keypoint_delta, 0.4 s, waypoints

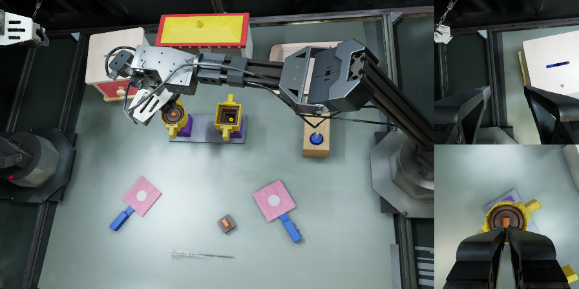R -246 725 368, -13 99 10, 58 0 81, 0. L -542 623 516, 7 90 43, 99 0 -16, 44. Camera 854, -17 92 35, 98 18 0

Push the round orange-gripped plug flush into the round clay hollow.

R500509500499499500499499500 L500500500505500499496500501
